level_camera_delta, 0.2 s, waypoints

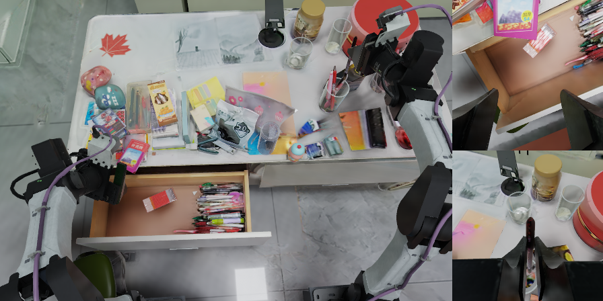R 327 664 559, -37 25 89, 93 1 38, 9. L -300 810 246, 25 84 49, 92 -5 -38, 74. Camera 1362, 0 92 39, 100 0 0

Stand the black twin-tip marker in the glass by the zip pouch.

R500500500500500500491 L500508538514501498501
